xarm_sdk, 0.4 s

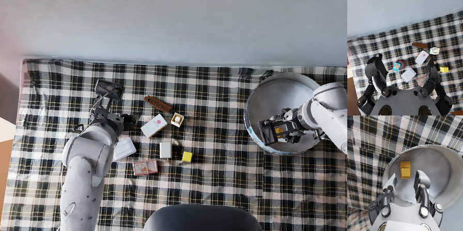R 438 -265 78, -11 32 -94, 95 30 0, 46. L 450 200 175, 67 -13 -73, -20 -98 -1, 105. Camera 187 30 1256, 23 2 -97, 8 -100 0
right.set_servo_cartesian([438.4, -265.1, 77.8, -179.7, -20.0, 107.6])
right.set_gripper_position(324)
left.set_servo_cartesian([450.4, 199.6, 175.4, -179.1, -42.9, -11.8])
left.set_gripper_position(740)

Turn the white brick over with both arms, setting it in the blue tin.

right.set_servo_cartesian([447.8, -292.5, 142.5, -179.9, -19.9, 107.8])
right.set_gripper_position(329)
left.set_servo_cartesian([448.5, 100.0, 131.5, -180.2, -22.6, -17.3])
left.set_gripper_position(521)
